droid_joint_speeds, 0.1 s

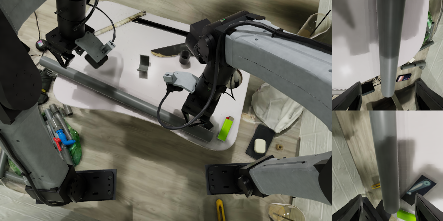R joints 23 96 60 -71 -19 -38, 174 -95 75, -38 20 -90, 77 -48 -43, 61. L joints -8 125 102 -85 -20 107, 351 237 80, -25 38 -89, -82 40 40, 62. Camera 74 -4 569, 22 -3 -97, -4 -100 2

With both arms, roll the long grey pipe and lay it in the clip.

[0.01, 0.06, 0.05, -0.03, -0.02, -0.12, 0.37, 0.02, 0.00, 0.00, -0.02, -0.05, 0.03, 0.37]
